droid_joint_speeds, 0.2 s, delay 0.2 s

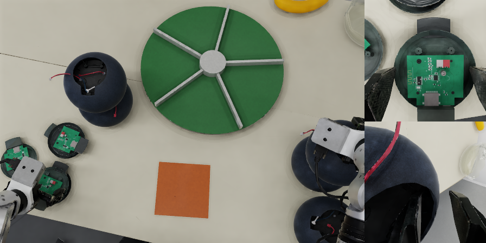R joints -69 -64 29 34 -22 5 67, 416 -314 198, 64 -6 -76, 76 -7 65, 27. L joints 16 58 31 -25 -37 74 -30, 190 316 38, 45 -7 -89, -16 -99 0, 76. Camera 140 -23 842, 32 7 -95, 21 -98 0

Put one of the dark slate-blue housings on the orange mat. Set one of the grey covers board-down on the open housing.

[0.04, -0.01, -0.01, -0.06, 0.01, 0.06, -0.01, 1.00, 0.01, 0.02, 0.01, -0.01, -0.03, 0.02, 0.00, 0.52]
